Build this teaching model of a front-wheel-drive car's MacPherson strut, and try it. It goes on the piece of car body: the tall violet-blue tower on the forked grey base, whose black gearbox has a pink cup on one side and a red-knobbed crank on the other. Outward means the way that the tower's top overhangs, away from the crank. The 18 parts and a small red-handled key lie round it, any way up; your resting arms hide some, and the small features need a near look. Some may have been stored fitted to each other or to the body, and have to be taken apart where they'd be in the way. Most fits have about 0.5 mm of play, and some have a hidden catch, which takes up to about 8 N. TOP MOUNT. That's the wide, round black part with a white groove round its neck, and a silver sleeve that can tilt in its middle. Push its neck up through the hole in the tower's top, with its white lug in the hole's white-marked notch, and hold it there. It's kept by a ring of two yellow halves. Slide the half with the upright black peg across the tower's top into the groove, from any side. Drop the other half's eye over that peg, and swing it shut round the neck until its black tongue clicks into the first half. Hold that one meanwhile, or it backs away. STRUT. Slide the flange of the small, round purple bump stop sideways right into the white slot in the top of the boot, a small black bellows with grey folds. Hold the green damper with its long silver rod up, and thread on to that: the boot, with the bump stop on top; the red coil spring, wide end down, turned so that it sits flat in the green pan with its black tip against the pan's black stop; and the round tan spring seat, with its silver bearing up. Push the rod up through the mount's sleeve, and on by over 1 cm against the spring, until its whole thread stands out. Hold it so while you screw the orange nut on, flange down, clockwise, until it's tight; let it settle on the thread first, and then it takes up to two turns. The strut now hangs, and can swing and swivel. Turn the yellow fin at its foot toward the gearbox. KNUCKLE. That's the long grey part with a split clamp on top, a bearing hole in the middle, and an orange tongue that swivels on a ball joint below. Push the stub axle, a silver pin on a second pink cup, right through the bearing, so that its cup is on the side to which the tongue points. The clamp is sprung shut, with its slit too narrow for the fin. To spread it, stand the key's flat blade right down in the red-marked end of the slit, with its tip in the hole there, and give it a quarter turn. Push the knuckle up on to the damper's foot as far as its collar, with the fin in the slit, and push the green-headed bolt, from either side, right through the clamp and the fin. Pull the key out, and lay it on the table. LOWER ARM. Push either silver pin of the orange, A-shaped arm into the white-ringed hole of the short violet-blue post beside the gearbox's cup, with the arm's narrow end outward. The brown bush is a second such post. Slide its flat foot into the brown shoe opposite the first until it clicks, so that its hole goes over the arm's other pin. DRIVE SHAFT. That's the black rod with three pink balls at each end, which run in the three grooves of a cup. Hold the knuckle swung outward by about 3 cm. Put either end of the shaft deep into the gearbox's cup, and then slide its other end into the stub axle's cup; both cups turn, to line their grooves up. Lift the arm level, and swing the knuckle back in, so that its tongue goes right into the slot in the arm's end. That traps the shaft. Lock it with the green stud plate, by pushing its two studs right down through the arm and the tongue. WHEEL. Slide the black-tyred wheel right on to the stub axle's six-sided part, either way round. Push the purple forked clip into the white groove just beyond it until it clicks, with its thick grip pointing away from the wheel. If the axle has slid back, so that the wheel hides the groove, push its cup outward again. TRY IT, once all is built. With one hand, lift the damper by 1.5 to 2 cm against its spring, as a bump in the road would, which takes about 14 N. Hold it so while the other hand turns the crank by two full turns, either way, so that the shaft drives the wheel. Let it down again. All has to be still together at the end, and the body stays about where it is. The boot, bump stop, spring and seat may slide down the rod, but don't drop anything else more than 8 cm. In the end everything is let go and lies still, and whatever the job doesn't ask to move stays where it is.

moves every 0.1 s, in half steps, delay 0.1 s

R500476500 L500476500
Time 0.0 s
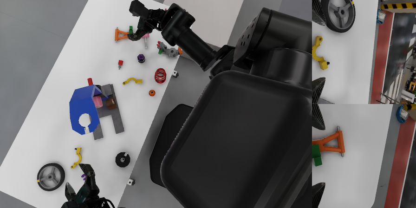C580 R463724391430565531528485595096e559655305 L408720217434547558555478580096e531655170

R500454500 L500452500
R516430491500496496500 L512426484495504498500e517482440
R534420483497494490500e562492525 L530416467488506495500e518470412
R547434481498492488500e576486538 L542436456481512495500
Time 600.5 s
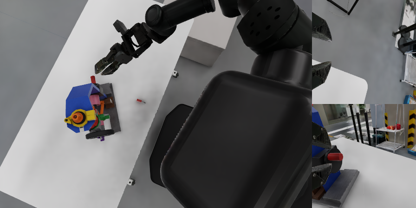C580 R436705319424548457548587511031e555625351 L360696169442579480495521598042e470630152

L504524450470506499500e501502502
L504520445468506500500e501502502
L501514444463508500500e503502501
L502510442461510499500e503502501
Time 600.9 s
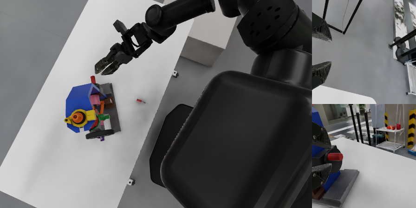C580 R436705319424548457548587511031e555625351 L360699157440572464499544590042e470630153

L500504443460512502500e504504500
L497498445458514503500e505504497
L498494446457514501500e504504500
L495486450454514500500e503504501
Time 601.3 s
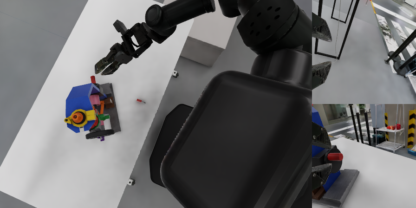C580 R436705319424548457548587511031e555625351 L359699145435557450505569572042e471631153

L493478454453516501500e503504501
L488470466452518504500e504504500
L487464473450520505500e504504500
L486462483449522503500e504506500
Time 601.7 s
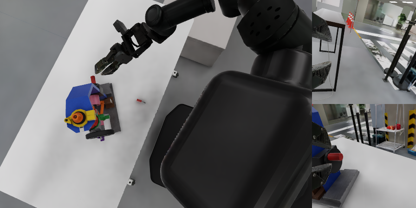C580 R436705319424548457548587511031e555625351 L356692136427535441509590542042e471632153

L484458493449522503500e505506502
L485454506449522503500e505506502
L487452521447524504500e506506499
L486452537448526506500e506504499
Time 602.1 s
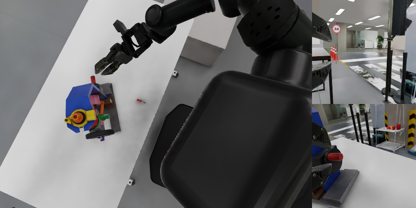C580 R436705319424548457548587511031e555625351 L352680136417509446509600503042e473633153

L488454548450528505500e507504496
L491456562449530508500e507504496
L498462574449530508500e508506498
L503470588451532507500e508506498
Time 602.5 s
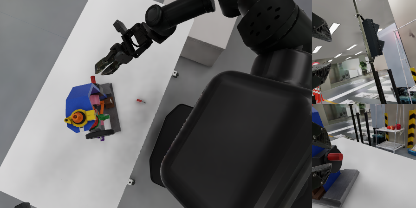C580 R436705319424548457548587511031e555625351 L349668148407486466498594465042e474634153

L511476597454532507500e508504498
L520486606452532508500e508504498
L529494614455534509500e508504498
L537502619456536508500e509504495
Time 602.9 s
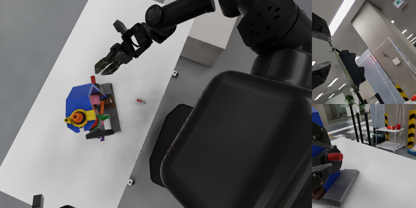C580 R436705319424548457548587511031e555625351 L352662170404471497480575437042e475635153

L546510621456536508500e509504495
L558522617459536509500e509504495
L570530617464536509500e509504495
L578536612464536509500e509502495
